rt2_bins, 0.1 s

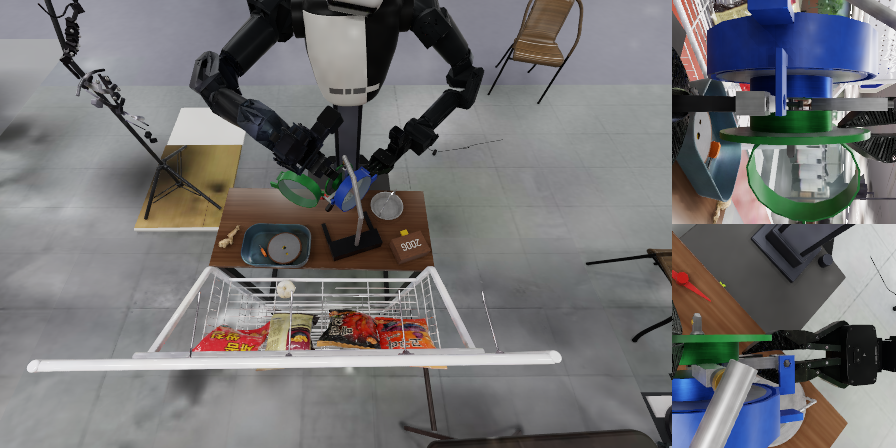R 441 -69 293, -34 37 -87, 73 68 0, 5. L 391 22 169, 68 -73 -5, -73 -68 0, 11. Camera 955 -73 953, -46 1 -89, 3 100 0

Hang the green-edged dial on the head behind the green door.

0 128 128 127 128 128 128 255 128 128 128 128 128 128 255
